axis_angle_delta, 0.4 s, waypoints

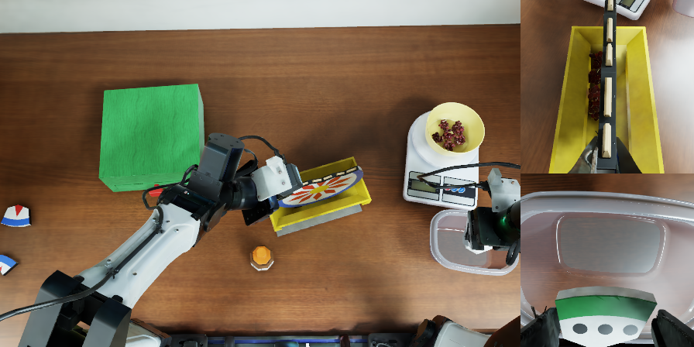R 194 -362 109, -3 1 -100, -9 -100 -1, 53. L 285 1 129, 23 -75 -62, -96 -28 -1, 9. Camera 28 40 906, 35 1 -94, -1 -100 -1

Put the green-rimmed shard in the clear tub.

right position: 0.0 0.3 -5.1; rotation: -0.56 -0.63 -0.53 1.2; gripper: 4.7
left position: 0.0 0.0 0.0; rotation: 0.00 -0.83 -0.55 0.1; gripper: 0.0
